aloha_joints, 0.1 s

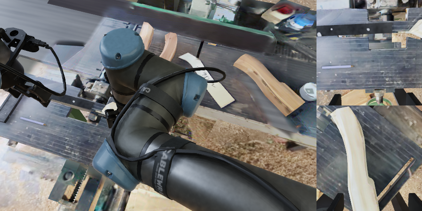R joints -30 -108 -95 -67 92 39, 407 141 142, 0 0 -100, 35 -94 0, 88. L joints -59 -86 -112 -73 92 48, 447 423 203, 0 0 -100, -30 -95 0, 87. Camera 151 75 738, 46 1 -89, 1 -100 0
[-1.030, -1.501, -1.946, -1.266, 1.597, 0.842, 0.99, -0.526, -1.887, -1.665, -1.172, 1.600, 0.682, 1.00]

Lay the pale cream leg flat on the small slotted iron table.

done
